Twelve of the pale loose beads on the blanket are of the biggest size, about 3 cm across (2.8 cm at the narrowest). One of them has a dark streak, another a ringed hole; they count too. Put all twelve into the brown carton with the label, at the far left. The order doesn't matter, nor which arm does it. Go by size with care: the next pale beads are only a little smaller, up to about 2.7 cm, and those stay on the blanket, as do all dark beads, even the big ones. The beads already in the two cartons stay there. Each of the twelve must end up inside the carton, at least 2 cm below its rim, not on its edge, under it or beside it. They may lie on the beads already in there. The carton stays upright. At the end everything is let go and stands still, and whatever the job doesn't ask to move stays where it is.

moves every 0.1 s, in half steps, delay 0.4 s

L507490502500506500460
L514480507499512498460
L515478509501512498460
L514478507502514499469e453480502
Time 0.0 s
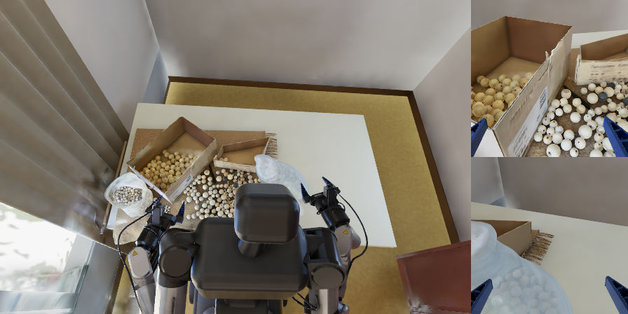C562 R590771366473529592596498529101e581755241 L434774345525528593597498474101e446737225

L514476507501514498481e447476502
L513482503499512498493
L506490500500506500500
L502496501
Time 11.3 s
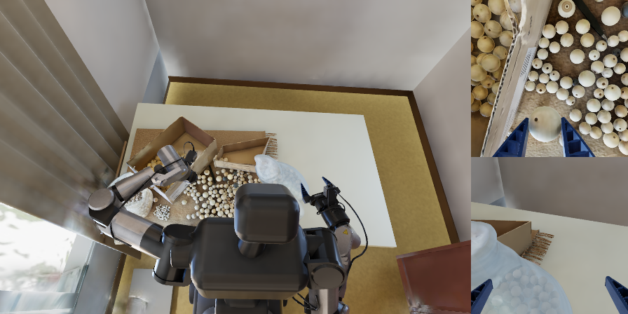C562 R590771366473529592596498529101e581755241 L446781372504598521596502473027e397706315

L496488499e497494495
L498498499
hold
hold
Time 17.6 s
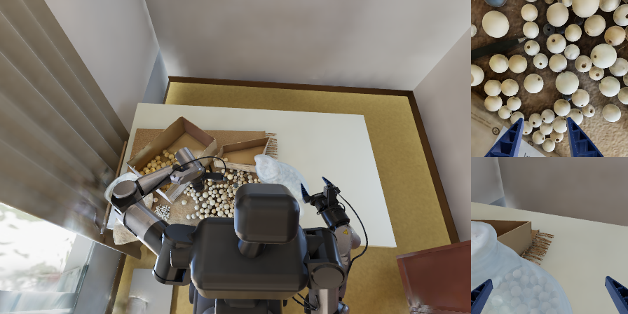C562 R590771366473529592596498529101e581755241 L462811370505600504503504400037e411722328

hold
hold
hold
L498506501
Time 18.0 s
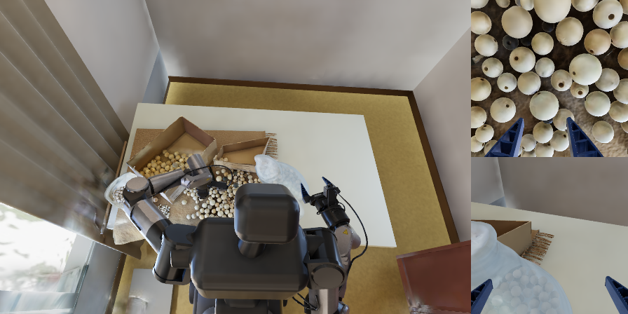C562 R590771366473529592596498529101e581755241 L464818367501600500497500400037e416725332

L498512501
L500516500
L501516498
L501514498e504492507
L499512498e502488508
L497508503
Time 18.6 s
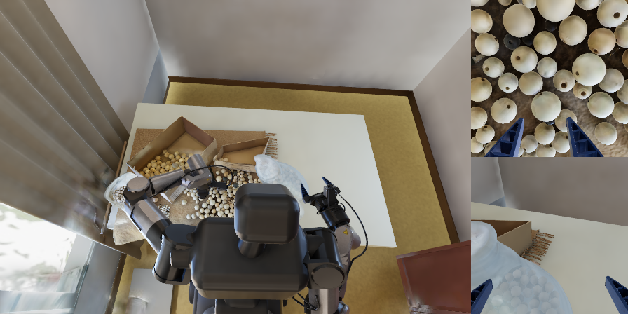C562 R590771366473529592596498529101e581755241 L463819367500600501498501400037e417725332

L499508502
L502508501
L502508499
L499508498
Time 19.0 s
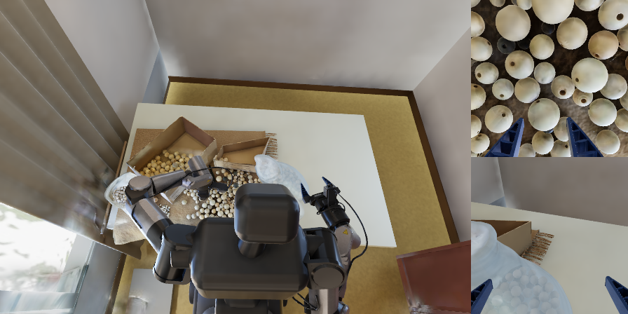C562 R590771366473529592596498529101e581755241 L463822367500600500498500400037e417725333

L499510498
L500510500
L501510498
L501510498
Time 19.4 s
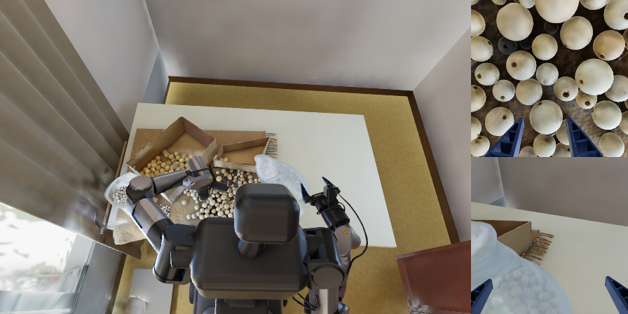C562 R590771366473529592596498529101e581755241 L463823367500600501498501400037e418725333

L499510498e503494505
L500508500e502494506
L499504502
hold
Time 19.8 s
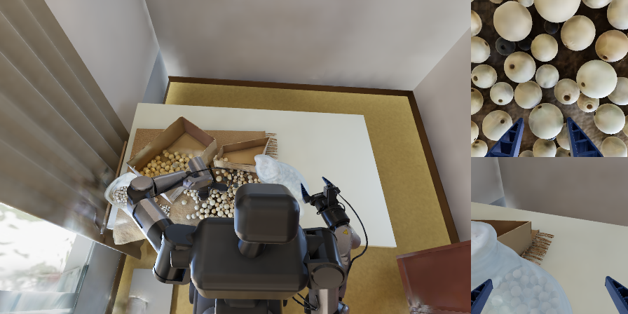C562 R590771366473529592596498529101e581755241 L463825367500600501497501400037e418726333

hold
hold
hold
L500500500500500500485
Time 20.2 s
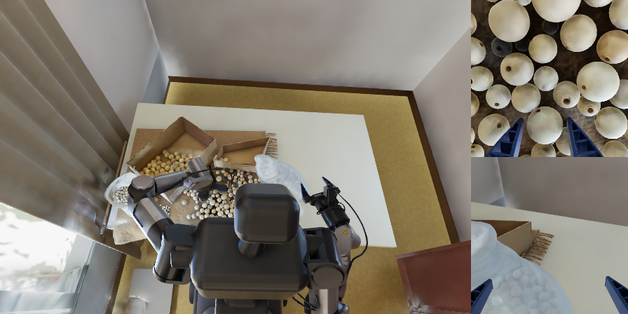C562 R590771366473529592596498529101e581755241 L463826367500600500498500400037e419725333

L500500500500500500485
L500500500500500500492
L500500500500500500494
L500500500500500500494
L500500500500500500494
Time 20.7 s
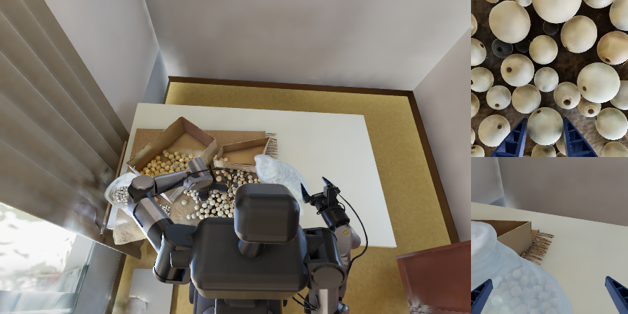C562 R590771366473529592596498529101e581755241 L463826367500600500498500400029e419725333

L500488500500500500504
L500476500
L501468502
L501468502
L501480502
L501492502
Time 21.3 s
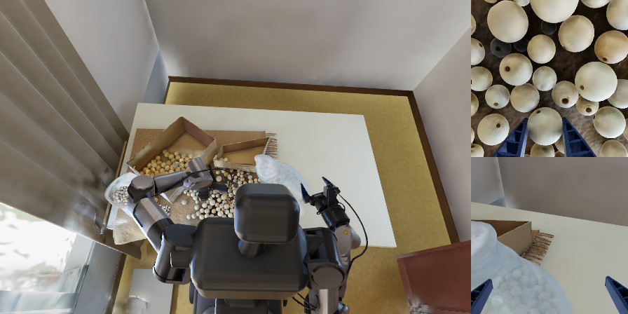C562 R590771366473529592596498529101e581755241 L463824367500600500497500400029e418725333

hold
hold
hold
L500488506501500498500e495496497
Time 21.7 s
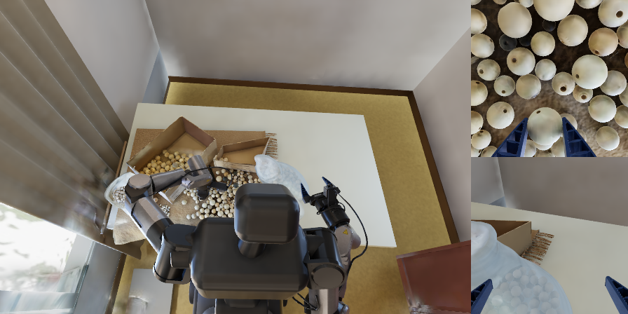C562 R590771366473529592596498529101e581755241 L463821367500600500497500400029e417722333

L493462520503502495500e483488490
L481426536506506490500e468478480
L470394549511508489500e455466471
L458370554516512490500e449458464
L451356550518518491500e450452459
L445352543521518494500e453450456
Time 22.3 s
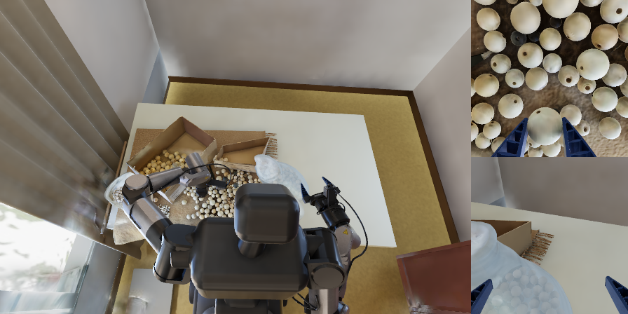C562 R590771366473529592596498529101e581755241 L462812371504600502494502400029e413719331

L448366530520518499500e462454458
L459394517517516502500e473462468
L475436507511510501500e484476479
L490476501504504501500e494492491
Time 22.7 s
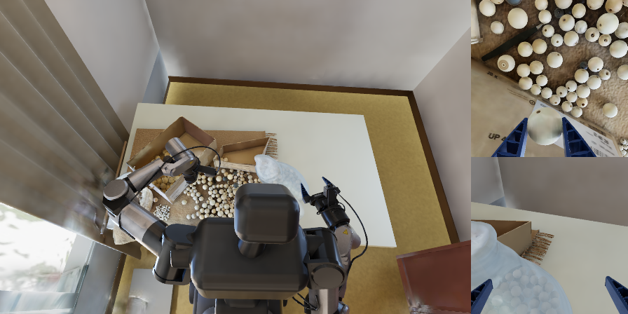C562 R590771366473529592596498529101e581755241 L452783381511598514483516403029e404711324

hold
hold
hold
hold
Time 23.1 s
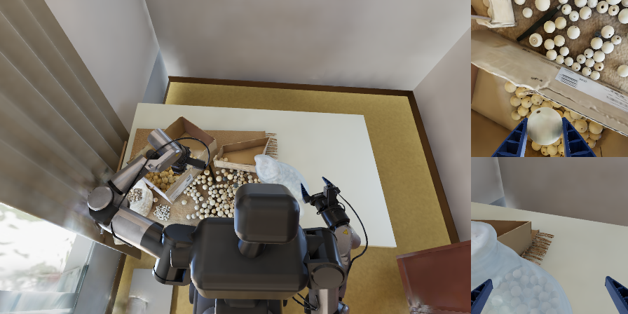C562 R590771366473529592596498529101e581755241 L446768383512597521475523406029e400705319

L500502508499498498500e502506501
L497508528502488493500e506518507
L491518554505476486500e511534511
L486530572503466481500e518548514
L475546579502458477500e523558517
L464566574500450475500e528568513
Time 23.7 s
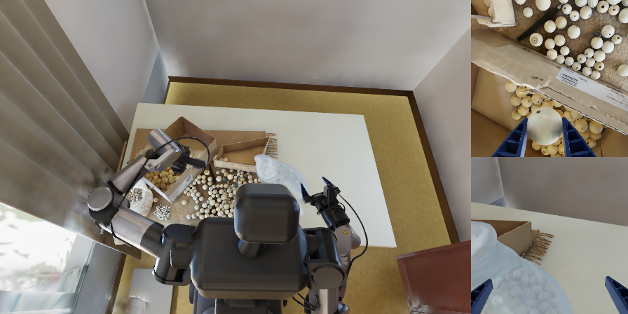C562 R590771366473529592596498529101e581755241 L446769386513597522478524405029e400708320

L453588558493446475500e532572510
L450606536488446476500e536572505
L447620512484446479500e537570500
L456624489483450482500e534562495
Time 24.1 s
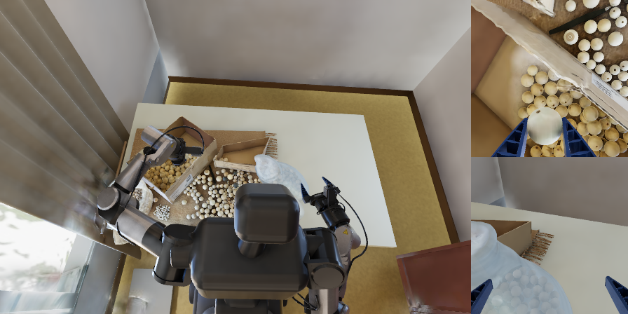C562 R590771366473529592596498529101e581755241 L440778401520594529511527404029e405718322

L464616474481458484500e531552494
L476592471485470490500e526538495
L488556478490482494500e516522498
L496522491495492497500e506508500
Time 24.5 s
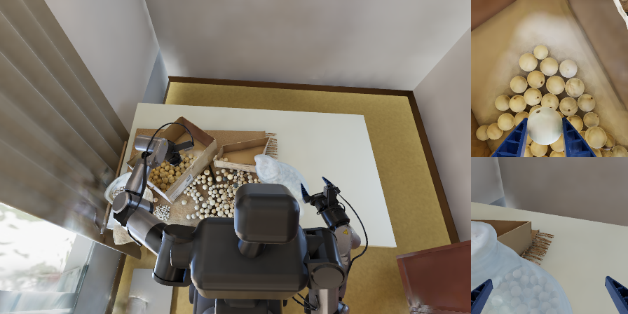C562 R590771366473529592596498529101e581755241 L430801405523593528549514414029e411731323

L500504500
hold
hold
hold
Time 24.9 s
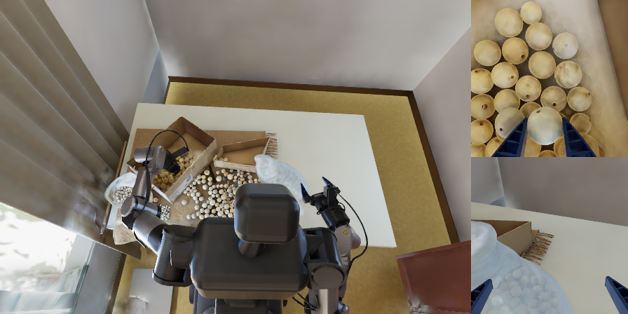C562 R590771366473529592596498529101e581755241 L427814400523594524562504422029e415737322

L501492502502500499514
L501486502500500500508
L498490501
hold
hold
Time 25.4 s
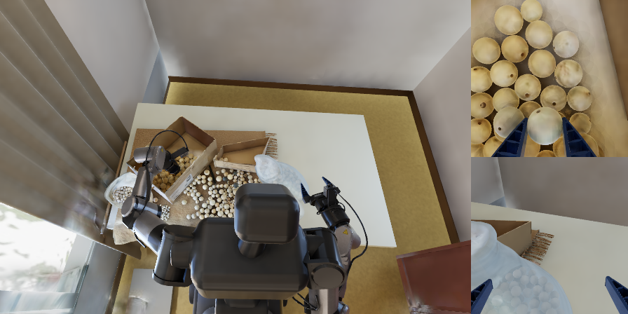C562 R590771366473529592596498529101e581755241 L427814401524594524562504422032e415737322

hold
L502492506502504501500e496496499
L510466524512516507500e490486503
L525430547524532514500e483472507
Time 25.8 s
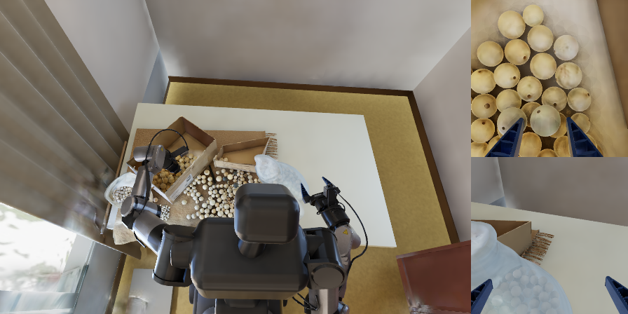C562 R590771366473529592596498529101e581755241 L427812401524594524562504422037e414736322

L544402559532546519500e478458510
L563390552533558522500e476446512
L581388532534566526500e473438509
L591398507532568527500e472434503
L593418477525568524500e473434499
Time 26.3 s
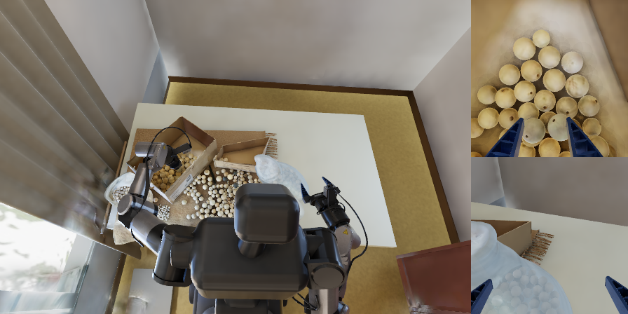C562 R590771366473529592596498529101e581755241 L432800409521592533544521412037e411731323

L587440454519564524500e476436496
L575460441514558521500e480442493
L560476437508548516500e483452490
L542488446505536511500e487464489
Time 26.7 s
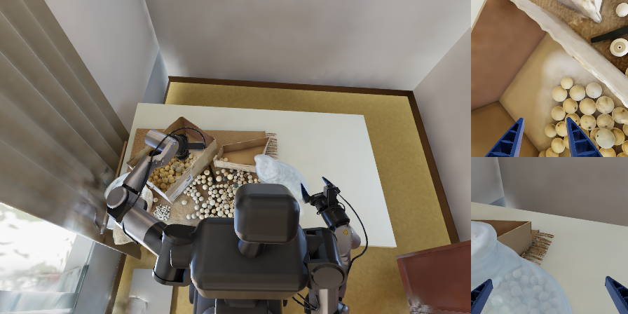C562 R590771366473529592596498529101e581755241 L450779411524588542493545411037e406719324

L524494465504522507500e492478494
L509498485501508504500e497490497
L503500497
hold
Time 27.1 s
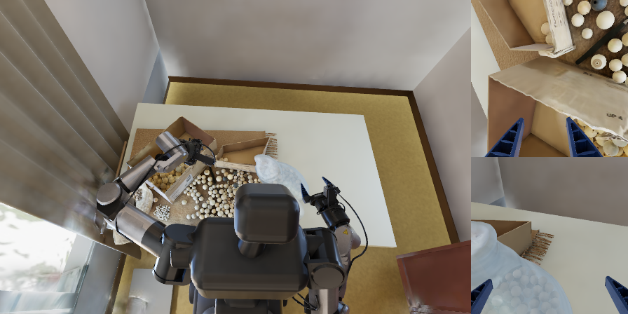C562 R590771366473529592596498529101e581755241 L462773400527588540460548422037e403710323

hold
hold
L502512499e502504501
L502540499498504507500e512514513
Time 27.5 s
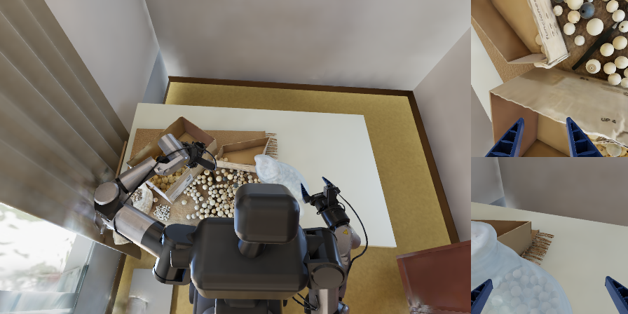C562 R590771366473529592596498529101e581755241 L464773397528588539454548425037e402707322

L504576499494508518500e527526530
L507604494493514529500e543534545
L510620491493520537500e555538552
L508624490495526543500e566538553
L504614493498532548500e571534551
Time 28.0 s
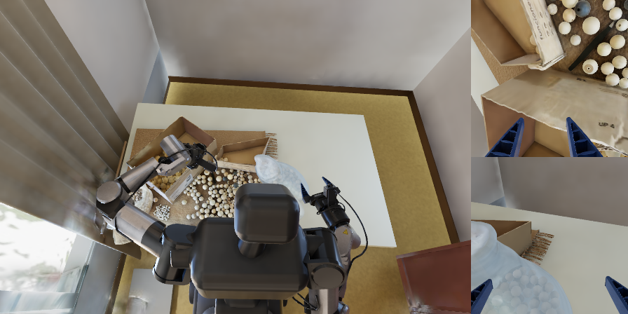C562 R590771366473529592596498529101e581755241 L464781398523590537449543425037e405710326

L498598499503536551500e574528547
L496574507506536548500e573522541
L495550514509534543500e564516531
L496530518509528535500e551510522
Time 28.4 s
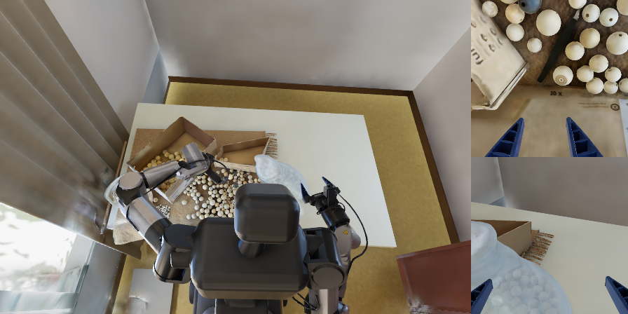C562 R590771366473529592596498529101e581755241 L465805396500595532427522436037e417717335

L499516513506518521500e532506512
L498504507502506508500e512500505
hold
hold
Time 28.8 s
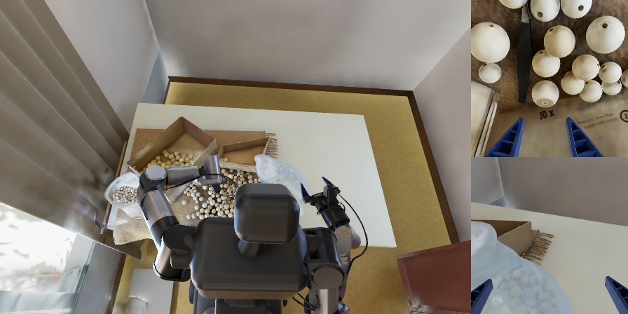C562 R590771366473529592596498529101e581755241 L464817399480589540410500456037e429721342

hold
hold
L498508501
L499514502500502500500
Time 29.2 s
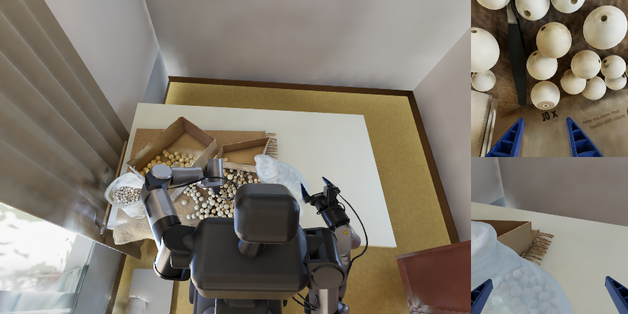C562 R590771366473529592596498529101e581755241 L464817399478588541409497458037e432722343

L502516499
L501516498
L502514499500502500500
L500512500
L499512498500504500500
L501512498
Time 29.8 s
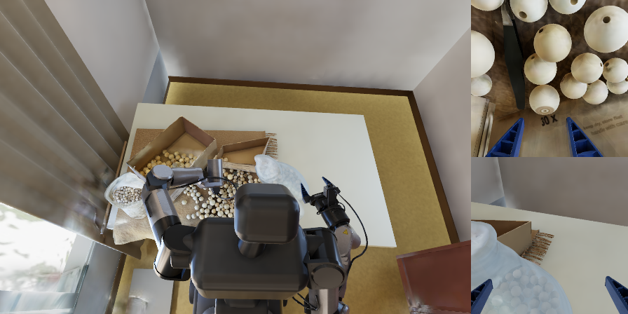C562 R590771366473529592596498529101e581755241 L463820400478588542409497459037e433723343

L499510498
L502510499
L502510499
L501510498
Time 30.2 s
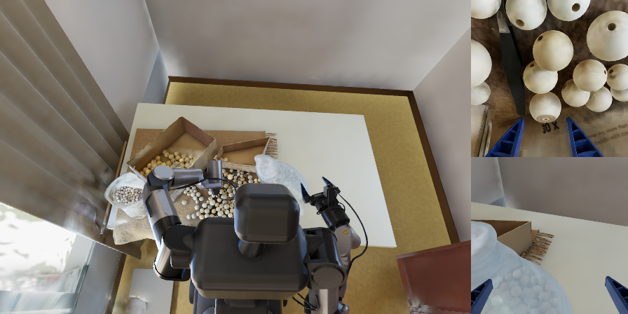C562 R590771366473529592596498529101e581755241 L463822400479588542408497460037e433724343

L500510500
L502510499500504500500
L501510498
L499510498
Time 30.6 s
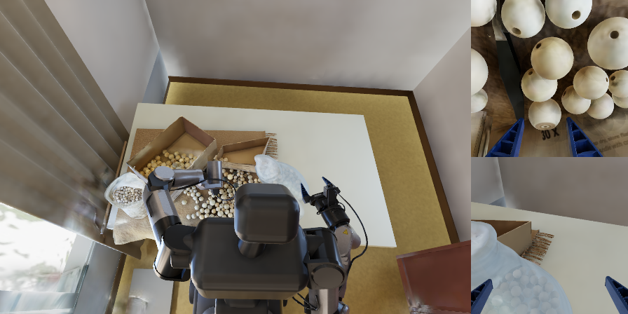C562 R590771366473529592596498529101e581755241 L463823400479588542408497460037e433725342

L499510498
L502508499
L501506498
L501502498
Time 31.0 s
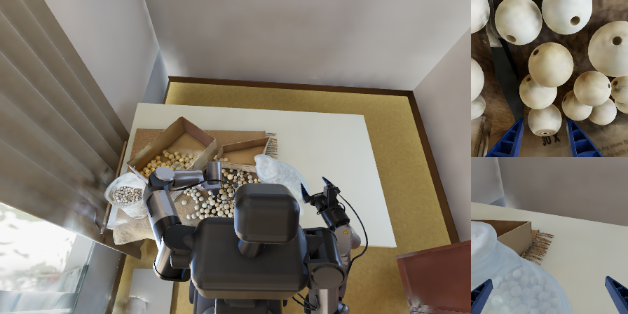C562 R590771366473529592596498529101e581755241 L463825401479588543408497462037e434726342

hold
hold
hold
L502502499500502500486
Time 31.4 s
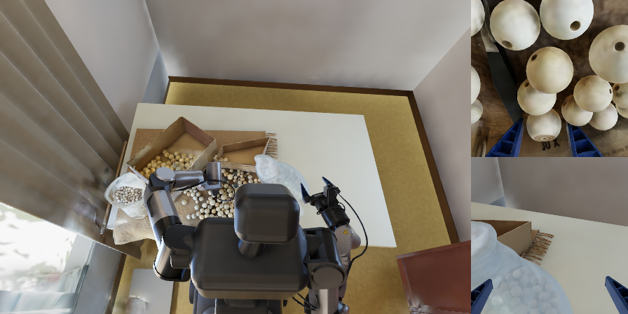C562 R590771366473529592596498529101e581755241 L463826401479588543408497462037e434726342

L502500499500500500486
L499500498500500500492
L500500500500500500495
L500500500500500500495
L500500500500500500495
L502488499500500500505
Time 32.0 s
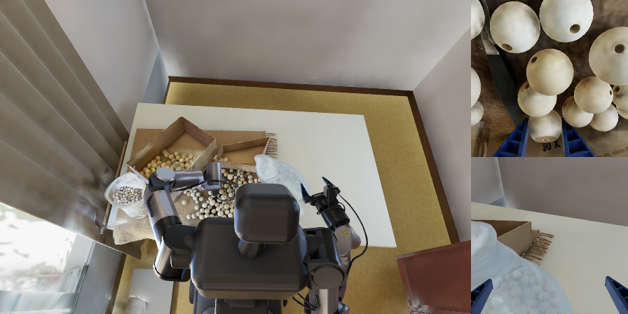C562 R590771366473529592596498529101e581755241 L463826400480588543407497462027e434726342

L501476498
L504468499
L504468499
L504482501
L503492503
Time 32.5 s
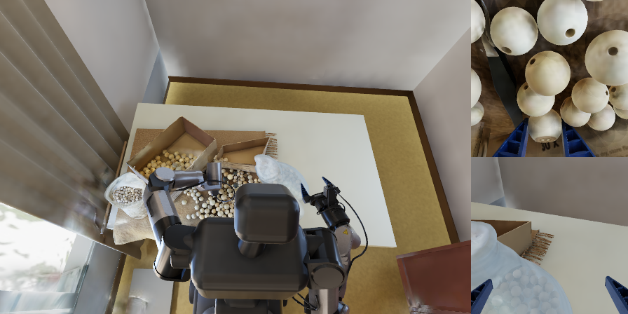C562 R590771366473529592596498529101e581755241 L463824400479588543407497462027e433725342

hold
L502496501
hold
hold
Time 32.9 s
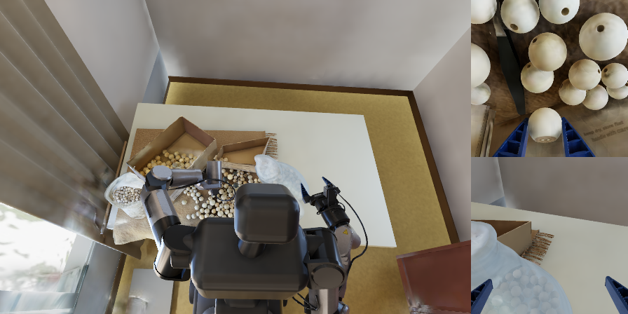C562 R590771366473529592596498529101e581755241 L463820399479588543407497462027e432723342

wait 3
L500496500499496496500e496498499
L501486498497488488500e486496495
L503472495494476479500e475492490
L504456493492466471500e463488485
L507436496493462465500e456484481
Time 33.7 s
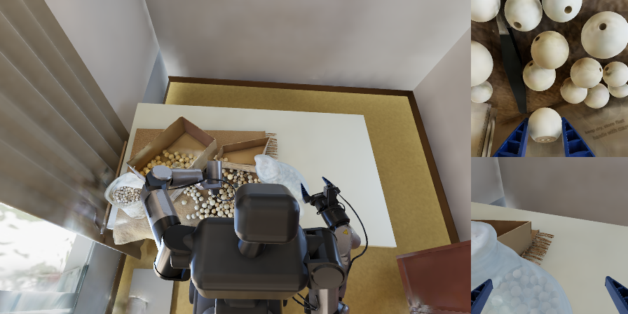C562 R590771366473529592596498529101e581755241 L464820399480588542408498461027e431722342

L508418500494460460500e448480474
L505402505495460458500e447478471
L504392507498464459500e446474469
L500386506500470463500e450474468
